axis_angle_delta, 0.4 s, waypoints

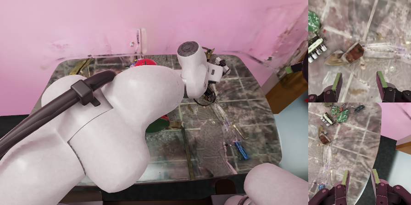R 459 -538 307, 39 16 -91, 38 -92 0, 45. L 494 -268 103, 9 -41 -91, -92 -38 8, 66. Camera 5 9 855, 51 -4 -86, -5 -100 1

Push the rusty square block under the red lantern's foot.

right position: 0.0 0.0 0.0; gripper: 4.6
left position: 1.6 -1.9 -1.4; rotation: -0.27 -0.15 -0.95 30.3; gripper: 6.6
